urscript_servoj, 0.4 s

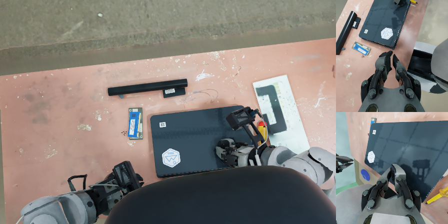R joints -96 -30 56 -121 -13 12 28, 255 -119 74, 32 63 -71, 26 -78 -57, 0. L joints 117 -51 -74 -125 79 -36 -23, 196 92 105, 26 -72 -65, -94 -34 0, 0. Camera 192 19 1048, 18 -2 -98, -12 -99 0
servoj([-1.6838, -0.5274, 0.9851, -2.1151, -0.2183, 0.2057, 0.4962]) # right
rq_move(255) # right
servoj([2.0374, -0.8885, -1.2950, -2.1884, 1.3834, -0.6369, -0.4042]) # left
rq_move(255) # left

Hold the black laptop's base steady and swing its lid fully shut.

servoj([-1.6982, -0.5526, 0.9572, -2.0800, -0.2615, 0.1951, 0.4603]) # right
servoj([2.0373, -0.8885, -1.2950, -2.1893, 1.3834, -0.6351, -0.4030]) # left
